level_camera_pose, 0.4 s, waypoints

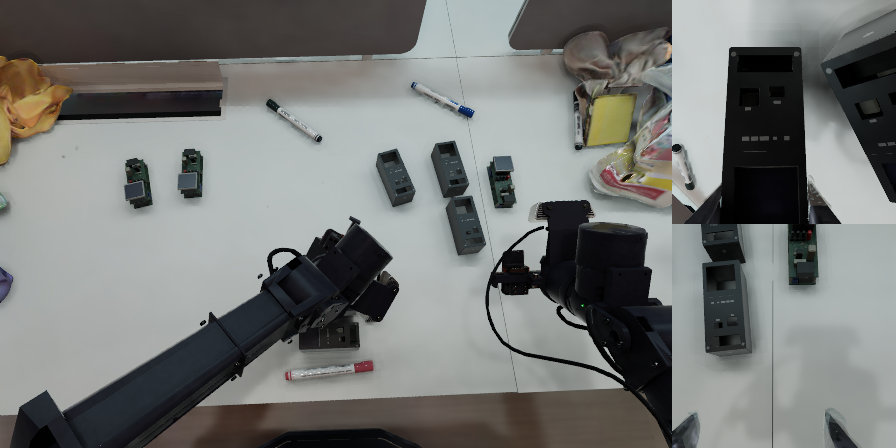R 292 615 195, -1 82 58, 100 -1 4, 61. L -7 665 208, 1 86 51, -47 46 -76, 39. Camera 756, 1 93 38, 100 -1 0
R573654299499582558600499504061 L498666302501586551453546424039

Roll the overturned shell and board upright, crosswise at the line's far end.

R573654299498582557600500504062 L494669305524593526488530405000
